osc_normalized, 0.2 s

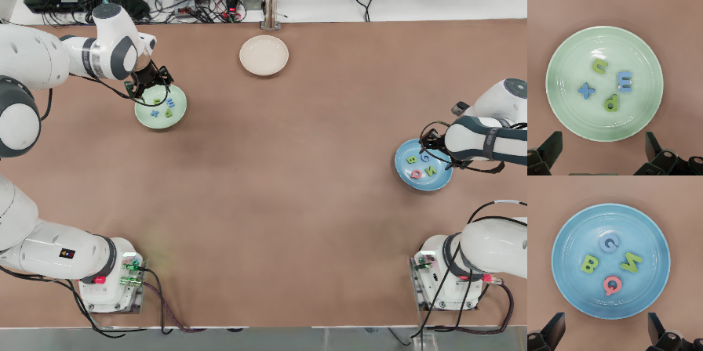R 292 -502 130, -7 5 -100, -62 -79 0, 84. L 542 408 133, 0 0 -100, 45 -89 0, 84. Camera -89 30 1057, 34 1 -94, -1 -100 -1

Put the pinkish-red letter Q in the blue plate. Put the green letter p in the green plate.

done
